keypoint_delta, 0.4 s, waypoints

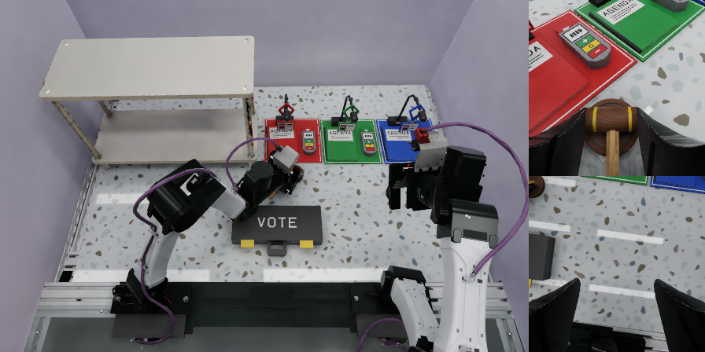R 307 724 373, -10 68 73, 99 0 13, 75. L 70 925 549, 67 23 71, 73 1 -69, 52. Camera 964, -2 87 50, 100 2 0

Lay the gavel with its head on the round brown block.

R500500500496500499505500500 L499504500512504486485503512
